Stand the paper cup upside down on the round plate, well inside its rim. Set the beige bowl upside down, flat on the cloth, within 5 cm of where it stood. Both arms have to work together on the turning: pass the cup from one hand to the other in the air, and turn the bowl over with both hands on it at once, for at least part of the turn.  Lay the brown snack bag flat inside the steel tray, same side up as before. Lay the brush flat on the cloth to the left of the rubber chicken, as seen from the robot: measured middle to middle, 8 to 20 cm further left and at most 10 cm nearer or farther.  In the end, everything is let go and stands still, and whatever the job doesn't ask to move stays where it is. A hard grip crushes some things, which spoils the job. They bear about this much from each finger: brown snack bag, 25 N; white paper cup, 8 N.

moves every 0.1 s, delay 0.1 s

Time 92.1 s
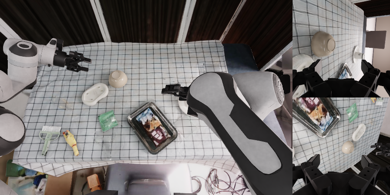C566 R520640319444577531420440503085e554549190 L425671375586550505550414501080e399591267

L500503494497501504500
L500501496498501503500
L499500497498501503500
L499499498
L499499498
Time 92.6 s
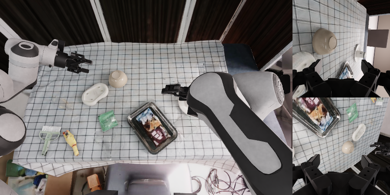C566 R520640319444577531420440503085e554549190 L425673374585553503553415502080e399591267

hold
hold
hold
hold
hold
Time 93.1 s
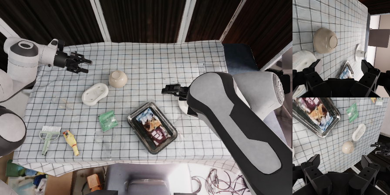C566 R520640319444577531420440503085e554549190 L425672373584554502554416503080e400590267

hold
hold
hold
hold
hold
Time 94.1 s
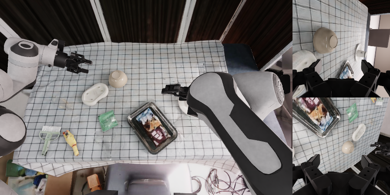C566 R520640319444577531420440503085e554549190 L425673373584554502554416503080e400590267

done
